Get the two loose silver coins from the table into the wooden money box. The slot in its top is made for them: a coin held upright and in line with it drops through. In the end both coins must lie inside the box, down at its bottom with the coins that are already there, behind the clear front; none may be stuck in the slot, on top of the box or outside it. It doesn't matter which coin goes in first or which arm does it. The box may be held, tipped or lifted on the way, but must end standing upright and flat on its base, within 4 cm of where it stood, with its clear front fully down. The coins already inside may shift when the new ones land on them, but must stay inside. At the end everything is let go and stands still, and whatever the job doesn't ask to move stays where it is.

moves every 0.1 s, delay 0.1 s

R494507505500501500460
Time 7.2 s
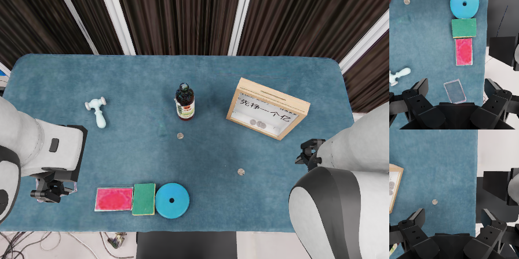C569 R561633273500600498496498400085e555546157 L432629278498600502498502400085e431547158

R488514511500503500460
R479523518500507500460
R471531523499512500463
R472531520499511500472
R470532521498513501481
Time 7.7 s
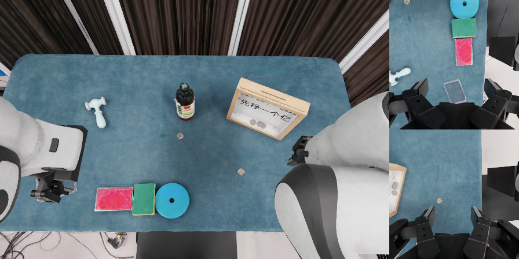C569 R557637277501600500490500400050e555544161 L432629278498600502498502400085e431547158

R468532523498514501490
R466532525499515501500
R463532527499516501500
R462532529499517501500
R461532530498517502500
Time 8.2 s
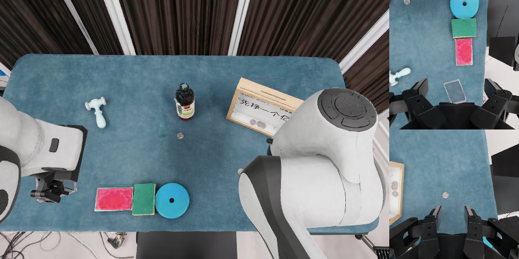C569 R546647285502600500474501404036e553540174 L432629278498600502498502400085e431547158

R471524523498513502500
R470525523498513502500
R469526524498514502500
R464528526499515502500
R461531528499516502500
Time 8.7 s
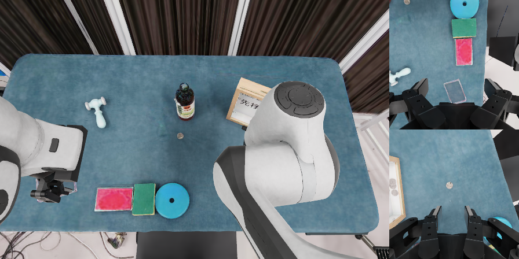C569 R536655292501600500458501409036e551538188 L432629278498600502498502400085e431547158

R460533529498517502500
R461533529498517501500
R462534530498516501500
R463534531499516500500
R464535531499516500500
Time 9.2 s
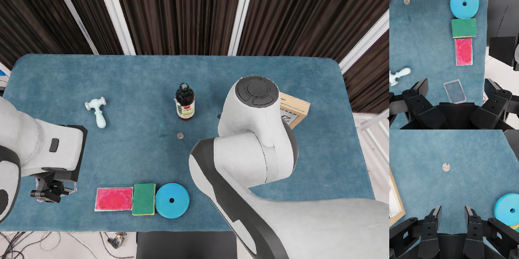C569 R522664300500600500441500419036e550539204 L432629278498600502498502400085e431547158

R463535530499516500500
R462536530499516500500
R462536529499516500500
R462536529499517500500
R462537530499517500500
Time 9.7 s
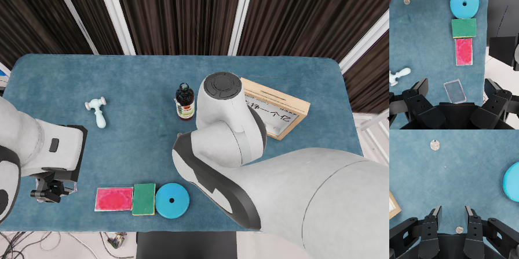C569 R510674309500600500426500433036e548543221 L432629278498600502498502400085e431547158

R464537530500517500500
R465539530500517500500
R468538529500516499500
R472536526500514499500
R476532523500512499500
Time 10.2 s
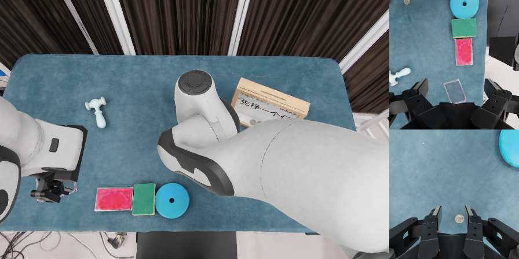C569 R497684317499600500414500449036e544550235 L432629278498600502498502400085e431547158

R485524518500508499500
R489521515500506499500
R492519513500504499500
R492518512501503499500
R492518510
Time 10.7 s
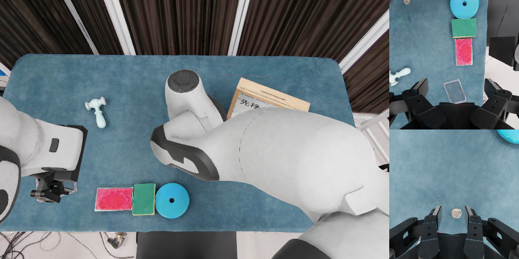C569 R492691321499600500410499457036e541556243 L432629278498600502498502400085e431547158

R493518509
R493517509501502499500
R494516509
R494516509
R495514508
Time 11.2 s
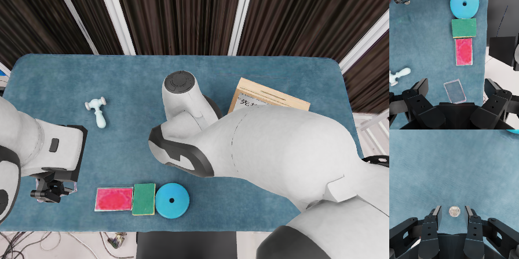C569 R490694323499600500409499459036e540559245 L432629278498600502498502400085e431547158

R496512507
R498510506e491507505
R499509505e492506504
R499508504
R498507503
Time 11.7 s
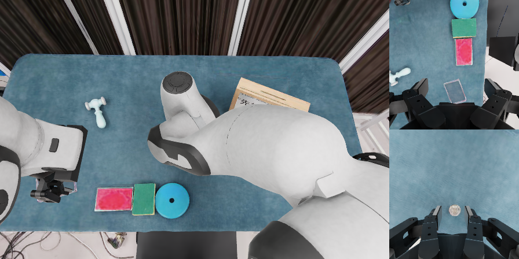C569 R489695324500600501409500459036e538560246 L432629278498600502498502400085e431547158

R498507502
R499505502
R499503501
hold
hold
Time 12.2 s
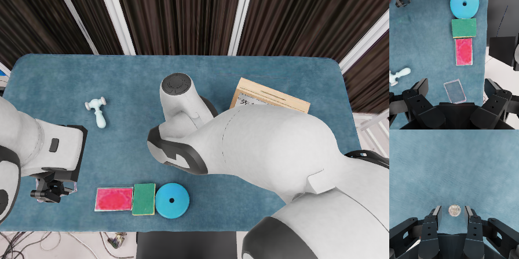C569 R489698325500600501409501459036e537561247 L432629278498600502498502400085e431547158

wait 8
R499505500
R498510501
R497514502
R498513502
R498514503
R498514504
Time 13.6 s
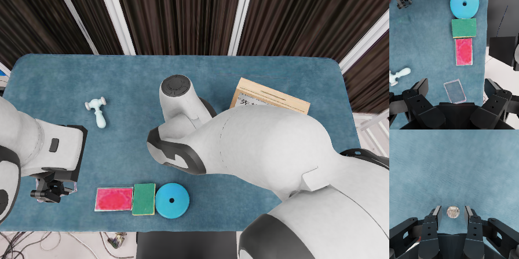C569 R488699324500600500409500460036e536562248 L432629278498600502498502400085e431547158

R498512505
R498512505
R499512504e491508504
R499511504e491508504
R498511504
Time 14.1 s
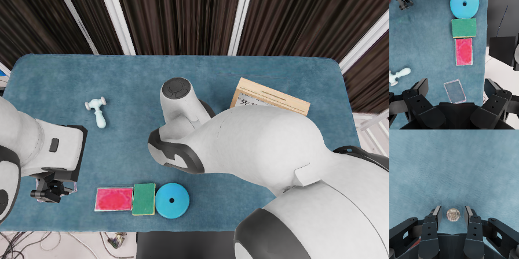C569 R488703325500600500408500460036e535564249 L432629278498600502498502400085e431547158

R498508503
R498507504
R499505504
R499504504
R499504504
R499504504
R499504503
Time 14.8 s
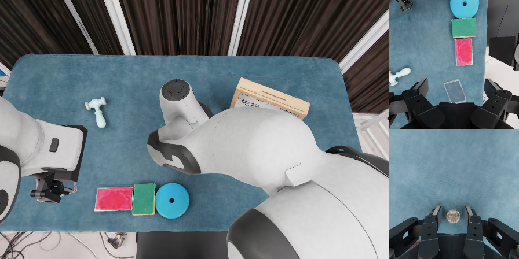C569 R488704325500600501408501461036e534565250 L432629278498600502498502400085e431547158

R499504502
R499502501
R499502501
R499502501
R499502501
R499502501
R499502501
R499502501
R499502501
R499502501
R499502501
R499502501500500500480
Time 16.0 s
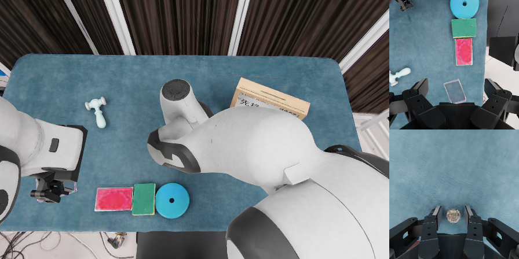C569 R488705325500600501408500460036e534565250 L432629278498600502498502400085e431547158

R499501501500500500480
R498502501500500500483
R497501498499500500492
R497501497499500500493
R498501497499500500493
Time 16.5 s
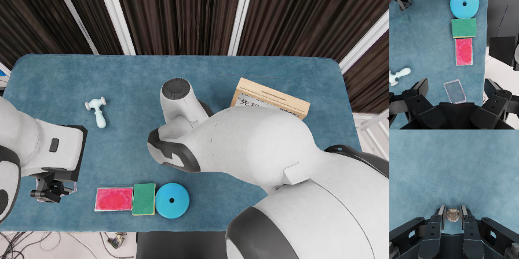C569 R488704326500600501408501460022e534565250 L432629278498600502498502400085e431547158

R499501497499500500493
R499501497
R499501497
R499501497
R499501497
R499501497
R499501497
R499501497
R499501497
R500495495
R502489493
R505481491499496500490
R509472490499492500490
R518459489499485499490
R528447489500479499490
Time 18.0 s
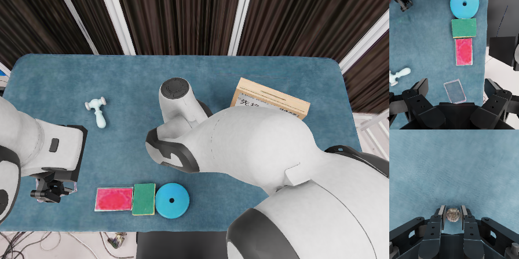C569 R487703325500600500410499455022e534564249 L432629278498600502498502400085e431547158

R534443489497477496490
R538443488494476494490
R538446489492477491490
R536450490492477490490
R535454494492477489490
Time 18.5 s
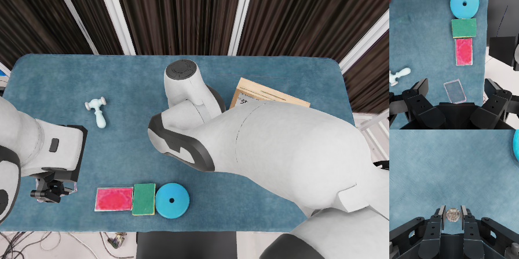C569 R496687322505600492427498432022e540557243 L432629278498600502498502400085e431547158

R535457498493477488490
R537458502494477486490
R539458504495476485490
R540459505496477484490
R540459505496477484490
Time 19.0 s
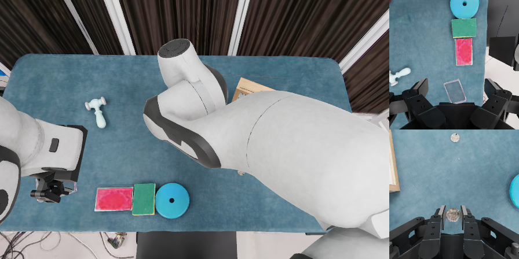C569 R505675320520597484449497414022e541554239 L432629278498600502498502400085e431547158

R540459505497477483490
R540458506498477482490
R540459506499477481490
R539459506500477481490
R538459506501478481490
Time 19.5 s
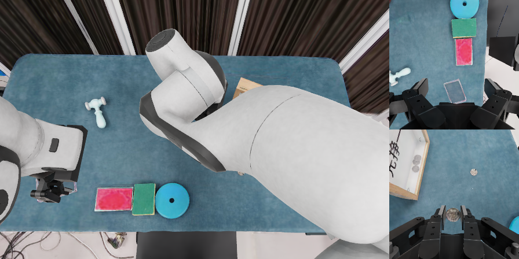C569 R516664322540591486476496403022e541552237 L432629278498600502498502400085e431547158

R539460506502478481490
R540460506503478480490
R541461505503477480490
R541462503504477480490
R541462502505477480490
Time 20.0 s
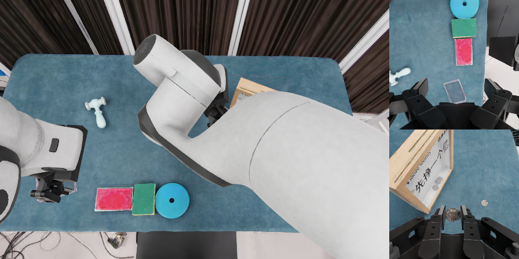C569 R525655325559581499503497400022e541550233 L432629278498600502498502400085e431547158

R540463501507477481490
R539463501508477481490
R537465502509477483490
R536467503509477484490
R535470503510477484490
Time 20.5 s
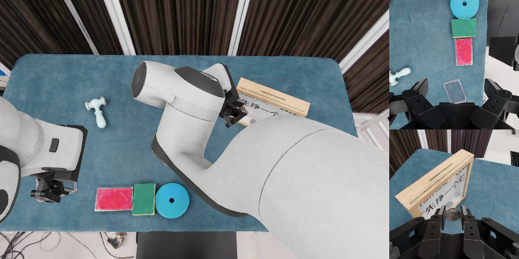C569 R535646328572566520529497404022e542546225 L432629278498600502498502400085e431547158

R535471503510476485490
R534473503511476485490
R534474503512476486490
R533475503513476487490
R532478502514476488490
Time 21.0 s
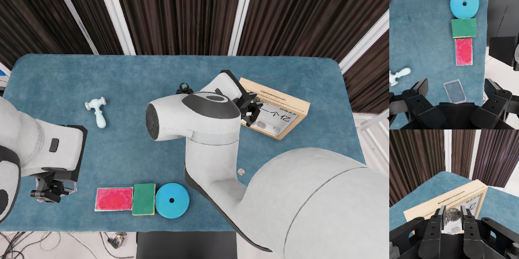C569 R544640332574549546554497416022e546542217 L432629278498600502498502400085e431547158

R529481501514476489490
R527484500515476489490
R524487500515477491490
R521490500515477492490
R518495500515477493490
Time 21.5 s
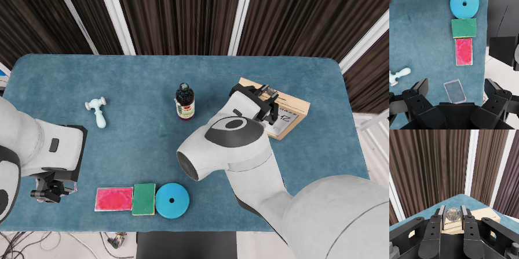C569 R553636336564529571575497434022e549540211 L432629278498600502498502400085e431547158

R516499501515476493490
R512505501514479495490
R509509502512482497490
R506508501510487498490
R502509502507491499490
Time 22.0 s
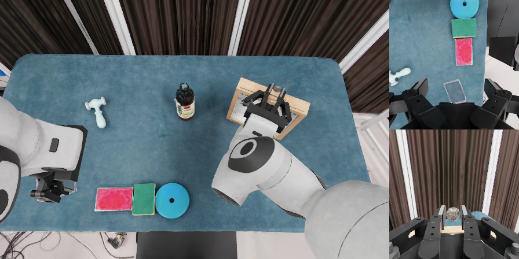C569 R557638339546512588589498454022e551540211 L432629278498600502498502400085e431547158

R500508502505495500490
R499507502503496501490
R499506502503497501490
R498505504503496501490
R497504505504496501490
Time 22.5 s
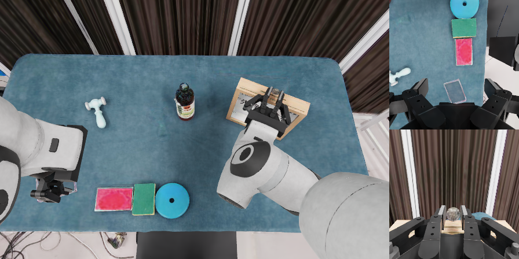C569 R558642339544510589590497456022e551541216 L432629278498600502498502400085e431547158

R496504505504496501490
R497502504504497501490
R497499503503497502490
R497497503503496502490
R497495502503496502490
